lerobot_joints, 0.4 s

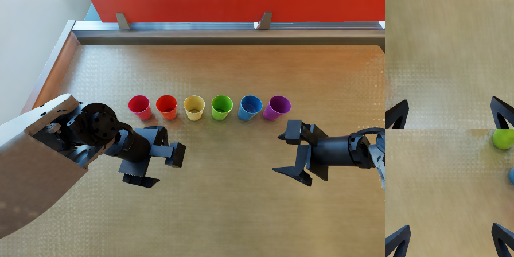R joints -3 -25 12 108 37 -40 83, 493 -154 151, 17 46 -87, 94 -33 0, 88. L joints 27 51 -48 -107 -13 30 75, 462 160 149, -6 -33 -94, -99 17 1, 89. Torso joints -220. Base. Camera 386 68 549, 39 2 -92, 4 -100 -1
{"right_j1.pos": -2.7, "right_j2.pos": -25.2, "right_j3.pos": 12.4, "right_j4.pos": 108.3, "right_j5.pos": 37.5, "right_j6.pos": -40.0, "right_j7.pos": 83.2, "right_grip.pos": 98, "left_j1.pos": 26.7, "left_j2.pos": 50.7, "left_j3.pos": -48.3, "left_j4.pos": -107.0, "left_j5.pos": -13.3, "left_j6.pos": 30.1, "left_j7.pos": 75.4, "left_grip.pos": 99, "t1.pos": -219.8, "forward.pos": 0.0, "left.pos": 0.0, "turn_left.pos": 0.0}

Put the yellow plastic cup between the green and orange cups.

{"right_j1.pos": -2.5, "right_j2.pos": -25.3, "right_j3.pos": 12.3, "right_j4.pos": 108.4, "right_j5.pos": 37.4, "right_j6.pos": -39.9, "right_j7.pos": 83.2, "right_grip.pos": 100, "left_j1.pos": 26.7, "left_j2.pos": 50.7, "left_j3.pos": -48.3, "left_j4.pos": -107.0, "left_j5.pos": -13.3, "left_j6.pos": 30.1, "left_j7.pos": 75.4, "left_grip.pos": 100, "t1.pos": -219.8, "forward.pos": 0.0, "left.pos": 0.0, "turn_left.pos": 0.0}
